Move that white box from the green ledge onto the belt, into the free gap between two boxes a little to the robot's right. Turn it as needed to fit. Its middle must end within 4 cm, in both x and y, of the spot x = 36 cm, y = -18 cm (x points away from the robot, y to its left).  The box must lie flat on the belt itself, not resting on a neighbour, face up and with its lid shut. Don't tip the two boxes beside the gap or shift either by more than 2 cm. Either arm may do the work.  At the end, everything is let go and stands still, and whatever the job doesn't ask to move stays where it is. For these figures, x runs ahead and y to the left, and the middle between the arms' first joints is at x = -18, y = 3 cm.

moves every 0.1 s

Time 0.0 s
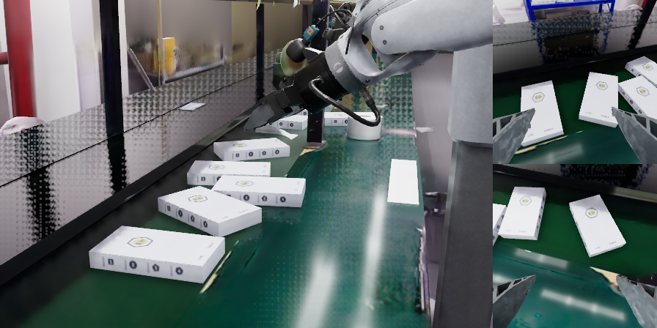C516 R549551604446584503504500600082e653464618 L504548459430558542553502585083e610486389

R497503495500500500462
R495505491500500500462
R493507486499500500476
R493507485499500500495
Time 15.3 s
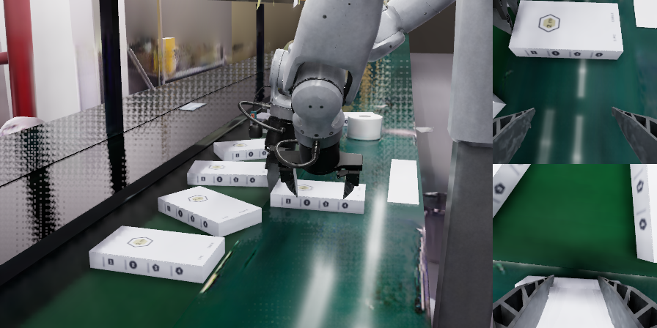C516 R513597529484599503520501598045e578516582 L533587482510586549598500481083e542462417

R509506499
R508506499
R508506499
R508506499
R508506499
R508506499
R508506499
R508506499
R508506499
R508506499
R508506499
R508506499
R503502501
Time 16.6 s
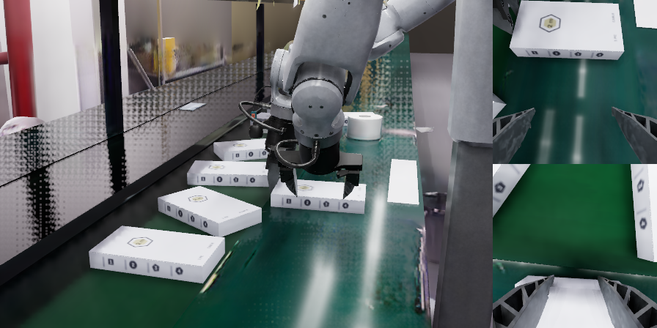C516 R514597528484599503520501598045e577515582 L533587482509586549598500481083e542462417

R499499503
R494496504
R490493505
R491493503
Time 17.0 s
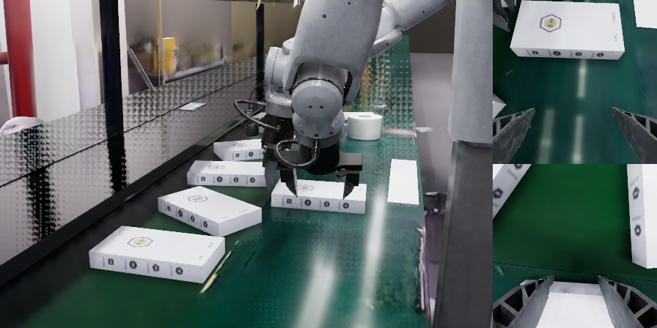C516 R512595530486599503519500598045e576514583 L533587482509586549598500481083e542462417

R496491504500500502500e496491506 L500500504e495497508
R501489506501500503500e499490512 L501501507e493497511
R501487510502500504500 L502501508499502500500
R502487510501500504500 L503502508
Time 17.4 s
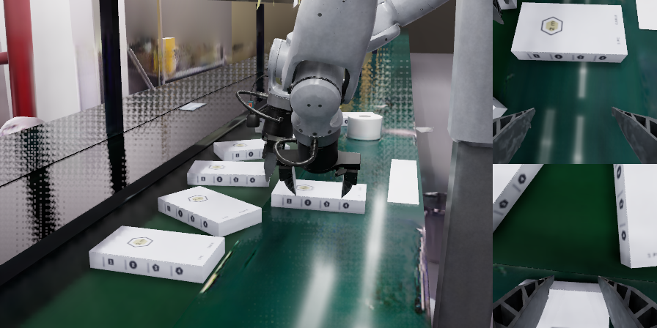C516 R512591532482598504519500598045e576511586 L533587485509587549598500481083e540461421

R502488509501500504500 L503502509
R502488509501500504500 L503502508
R501491506 L503501506
R504493508500500503528e503490513 L503502507
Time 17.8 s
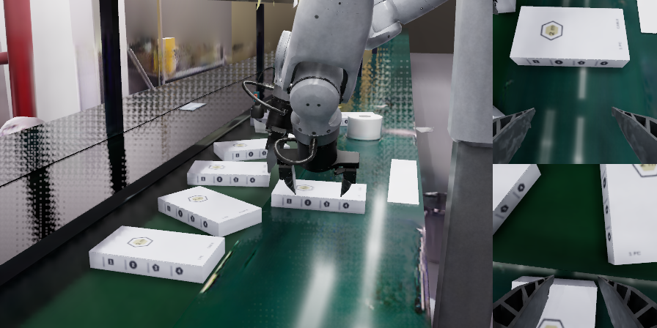C516 R513587535477597504519500598051e578509591 L533588488509587549598501480083e538461423

R508494509500500504528e505489516 L504503510
R510495513501499504515 L504504511e492500515
R510495512501500503500 L503504511e491500517
R511495511501500503500 L503505509
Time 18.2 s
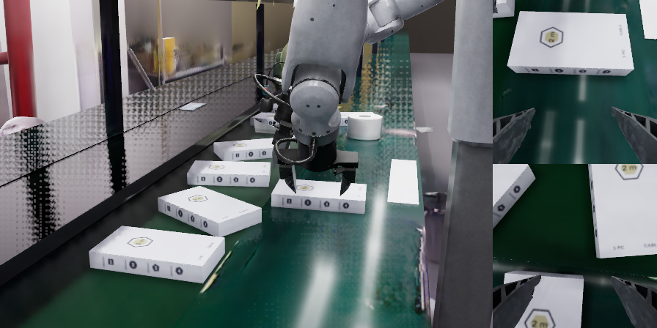C516 R516585539471596505518500598072e581506597 L534589492509587549598500480083e536462427

R511496511501500503500 L503504509500502500500
R512497511500500503500 L503504510
R509498508 L502503507
R510500508500500501500 L503504507e494500514
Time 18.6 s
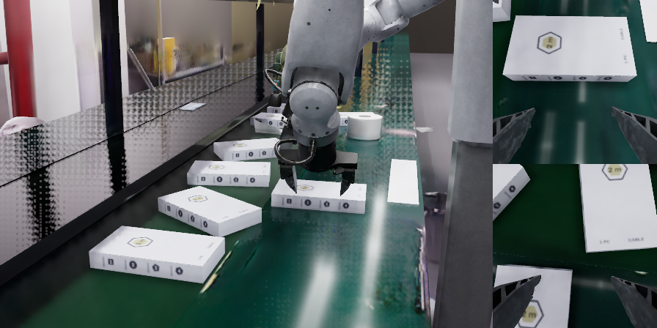C516 R519583542468594505518500598072e586505601 L534590496510586549598501479083e534463431

R511500508501500502500e507493510 L502506508e493501518
R513500510e508492511 L504508507
R511498511501500502500 L504508507499502499500
R511498511500500503500 L503507509
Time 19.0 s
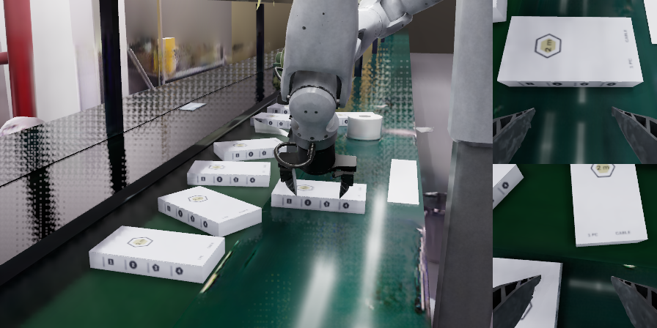C516 R524583546465593506517500598072e589503605 L535592499511587549598500478083e532464437

R513500510500500502500 L503506510
R514500511500500502500 L503507509e494503519
R510500507 L503505506e495500519
R511501507500501501500 L503505503
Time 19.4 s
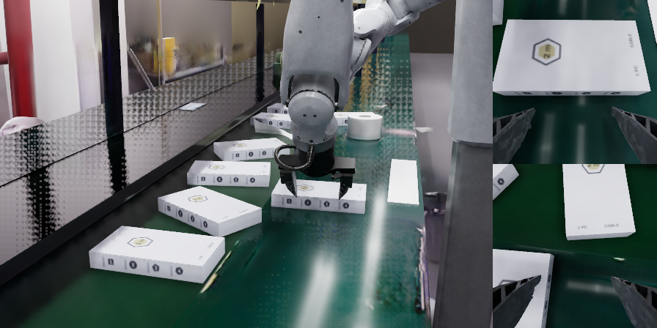C516 R528582549462592506517500599072e594502609 L535594502511587549597500478083e530465442

R511501508 L502505504
R514502509501500501500 L503505506500501500500
R513501510 L503505507e497502516
R514501509500500501500 L503505507e497501518
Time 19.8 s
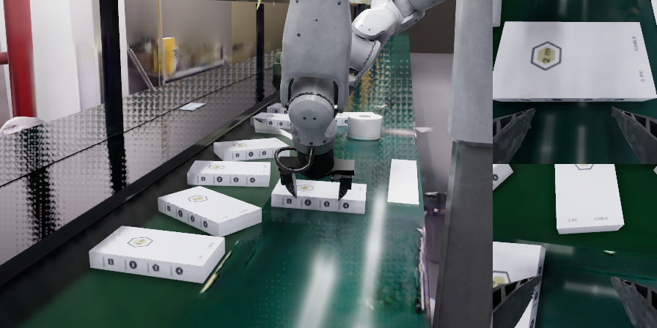C516 R532582552459591507517500599072e598501612 L535596505511587549597501477083e529466446

R513501510500500502500 L503506505
R515501510 L503506505
R511501507500500501500 L503504504
R510501507 L503502504e499499513
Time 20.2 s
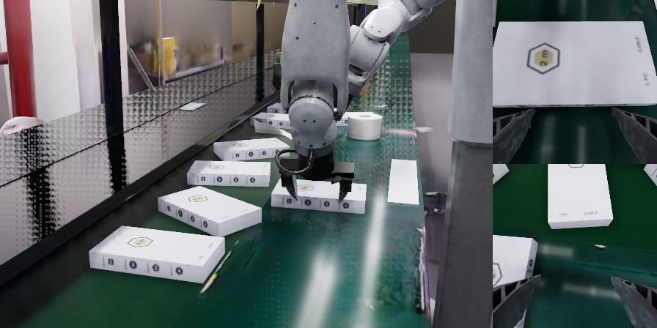C516 R536582556457590507516500599072e604500615 L536597506511587549597500477083e528467450

R513502508500500501500 L503501505500501499500e498497516
R514502510 L503500505
R515502510500501501500 L501500505
R514501510 L502500506
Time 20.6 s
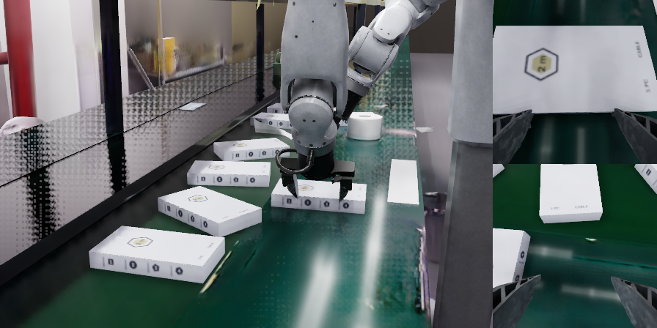C516 R540582559455589508517500599072e609498617 L537598508512587548597500476083e528466454

R515502509500500501500 L502500507e500498513
R513502509 L503500507e500498515
R511502507 L502500504
R511501507500501501500 L502500506
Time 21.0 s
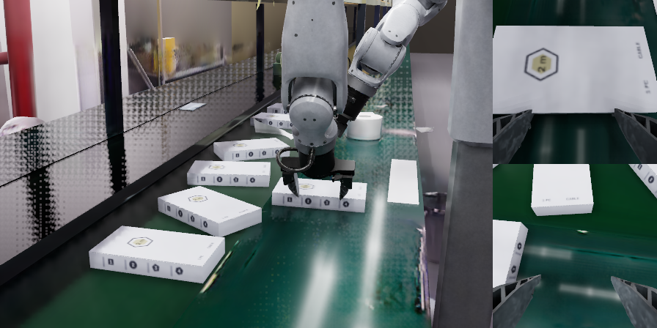C516 R545583562453588508516500599072e614496619 L537598510512587548597500476083e528466458

R512501507500500502500 L503500508
R516503509 L503500511500501500500
R515503510501501501500 L504501511e501499517
R514502509 L505500511501502500500e501499518
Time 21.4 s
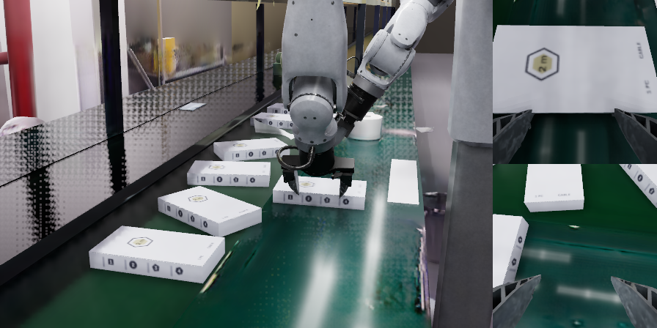C516 R549583566451587508516500599072e620494620 L538598514512587548597500476083e528466462

R515502508500500501500 L504500509
R514502509 L503500509
R512503507 L502500508
R511502506500500501500 L504500509
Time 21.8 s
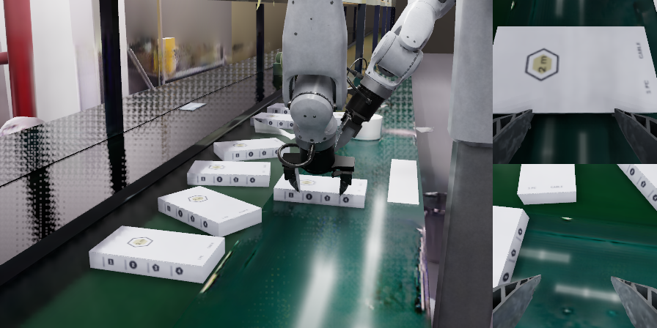C516 R553584569449586508516500599072e625491621 L538597517512587548597501474083e528466465

R512501507 L505501512e502499517
R516503509500501500500 L506500515e503499520
R514502509500501501500 L505500513499502500500
R515502508 L504500513
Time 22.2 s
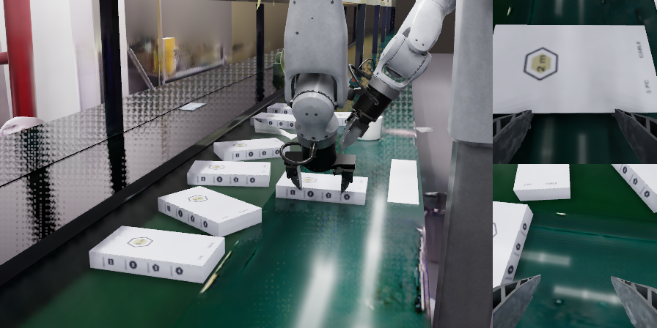C516 R558584572447585508516500599072e630489622 L540598522512587547597500474083e529465471

R515502509500500501500 L504499515
R514502509 L505500514501501499500
R512502507501501500500 L505501510e503500514
R511502506 L506501510e504499517
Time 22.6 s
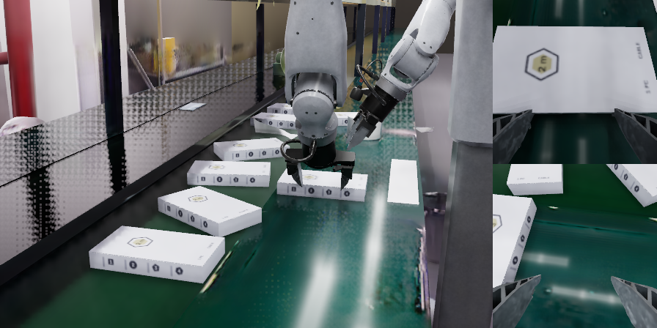C516 R562585575446584509516500599072e634486622 L541598527513587548597500474083e530466475

R513502506500500501500 L506501511
R515502508500500502500 L505499514
R516503508 L505499515
R516503508500501500500 L506500514
